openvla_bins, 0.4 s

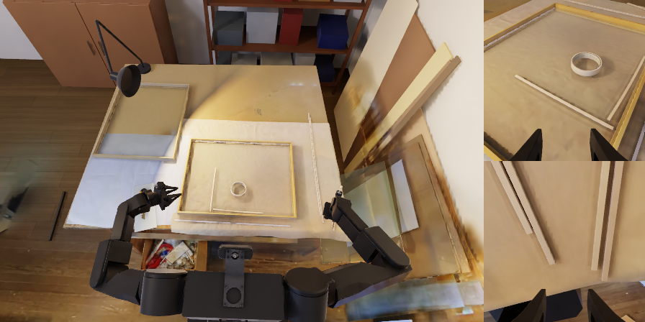R 420 274 1325, -2 53 85, 94 30 -17, 29. L -293 141 1261, 80 -23 55, 52 72 -46, 33. Camera 1330, 1 -53 -85

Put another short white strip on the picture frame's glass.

142 138 139 128 129 128 76 128 128 128 128 128 128 88
